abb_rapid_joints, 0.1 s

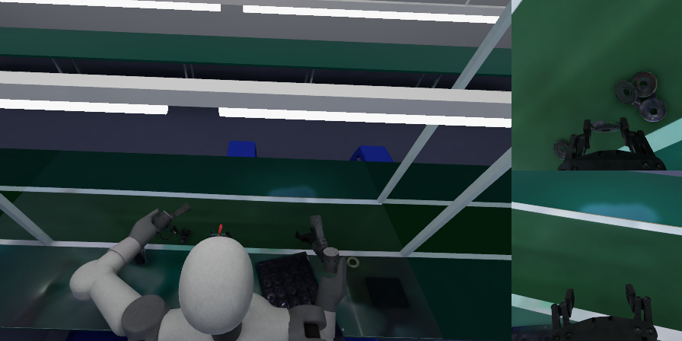R joints -6 16 23 -118 -10 54 48, 468 -323 212, 80 20 -56, 28 -96 5, 70. L joints -66 52 87 -73 -51 51 -10, 537 385 70, 38 9 -92, -53 -80 -30, 40. Camera -127 -54 1246, 70 -1 -71, 2 -100 3
T_ROB_R: MoveAbsJ [-6.2,15.9,23.4,-118.0,-10.1,53.8,48.0], vmax, fine, tool0;
T_ROB_R: g_MoveTo 70.4;
T_ROB_L: MoveAbsJ [-65.8,52.3,87.2,-72.9,-51.3,50.7,-10.4], vmax, fine, tool0;
T_ROB_L: g_MoveTo 40.0;

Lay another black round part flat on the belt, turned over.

T_ROB_L: MoveAbsJ [-58.3,55.7,79.8,-78.3,-60.2,48.7,4.7], vmax, fine, tool0;
T_ROB_L: g_MoveTo 34.4;
